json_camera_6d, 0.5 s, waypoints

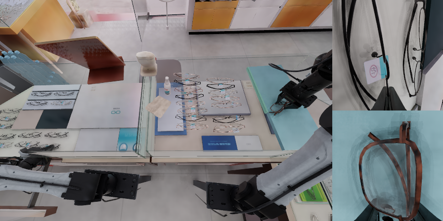R 498 -27 568, 4 44 90, 61 70 -37, 31. L -659 210 755, 4 -37 93, 2 -93 -37, 2. Camera 767, -4 -44 -90
{"right": {"position": [0.498, -0.027, 0.568], "rotation": [0.795, -0.560, 0.234, 0.605, 0.704, -0.372], "gripper": 0.031}, "left": {"position": [-0.659, 0.210, 0.755], "rotation": [-0.999, -0.034, 0.026, 0.022, -0.927, -0.375], "gripper": 0.002}}

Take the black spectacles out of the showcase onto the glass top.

{"right": {"position": [0.490, -0.040, 0.532], "rotation": [0.759, -0.593, 0.271, 0.651, 0.670, -0.357], "gripper": 0.026}, "left": {"position": [-0.662, 0.210, 0.688], "rotation": [-0.999, -0.035, 0.019, 0.026, -0.929, -0.369], "gripper": 0.000}}
